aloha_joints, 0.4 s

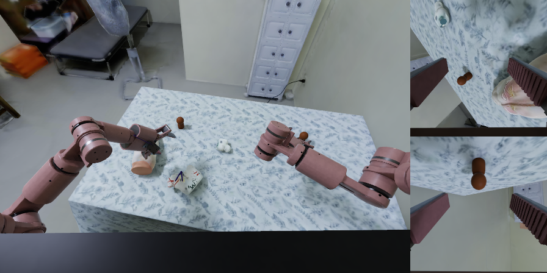R joints -59 88 51 -77 -35 102 -86, 551 -389 100, 57 -67 -48, 77 64 1, 81. L joints -100 -98 127 -114 0 83 91, 502 143 114, 43 -42 -80, -44 67 -59, 81. Torso joints 108. Base. Head 0 52. Camera 60 0 722, 62 0 -78, -1 -100 0
[-1.740, -1.712, 2.215, -1.991, 0.001, 1.447, 1.586, 0.99, -1.024, 1.545, 0.887, -1.342, -0.611, 1.789, -1.506, 0.99, 0.108, 0.000, 0.000, 0.000, 0.000, 0.906]

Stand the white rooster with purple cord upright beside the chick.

[-1.716, -1.793, 2.047, -2.061, -0.204, 1.652, 1.294, 1.00, -1.024, 1.545, 0.887, -1.342, -0.611, 1.789, -1.506, 1.00, 0.108, 0.000, 0.000, 0.000, 0.000, 0.906]
